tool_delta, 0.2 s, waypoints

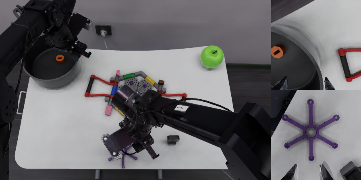R 5 778 193, -18 98 -12, -54 0 84, 27. L -196 725 468, 5 99 16, 85 4 -52, 42. Camera 841, 1 91 42, 100 -2 0

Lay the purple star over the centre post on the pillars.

R500500499500500501499 L491460494500504462501
